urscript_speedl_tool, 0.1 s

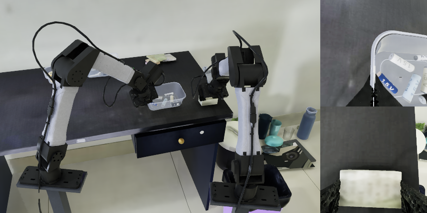R 213 789 1129, -13 85 51, 97 1 24, 74. L -60 761 1067, 5 77 64, 93 -27 25, 1. Camera 819, 0 60 80, 100 0 0

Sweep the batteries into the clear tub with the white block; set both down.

speedl(in_tool([0.000, 0.000, 0.000, 0.00, 0.00, 0.00]), a=5) # right
rq_move(106) # right
speedl(in_tool([-0.003, -0.002, 0.009, 0.00, 0.00, 0.00]), a=5) # left
rq_move(255) # left
